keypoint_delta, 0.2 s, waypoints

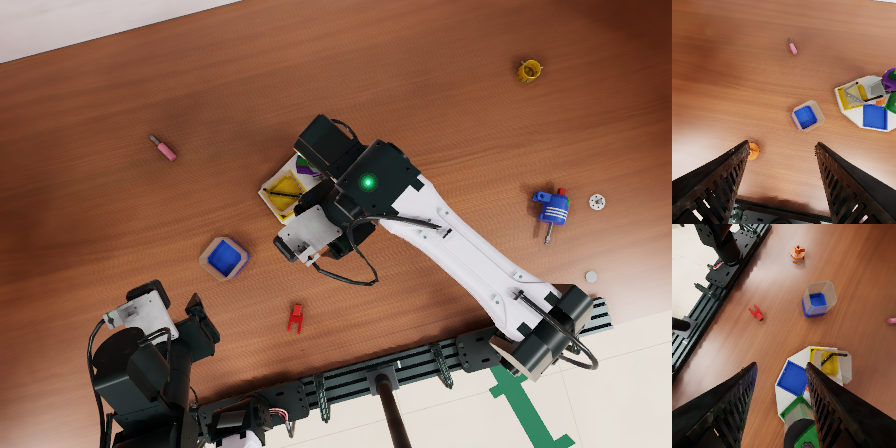R -30 701 9, -42 83 -38, -66 2 75, 51. L -238 679 -99, -22 83 52, 92 0 39, 69. Camera 888, 0 100 4, 100 0 0

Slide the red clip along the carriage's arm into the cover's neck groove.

R467563467553494481516498450 L482489508483495506497497499
